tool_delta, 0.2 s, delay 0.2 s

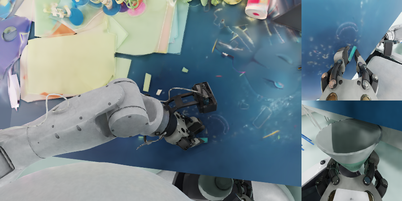R -147 975 -64, -65 21 73, 76 8 65, 80. L -173 847 45, 40 89 -20, 40 -37 -84, 15. Camera 861, -32 93 16, 94 33 0

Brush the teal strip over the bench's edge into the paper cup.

R500500500500500500498 L488567523499500501500
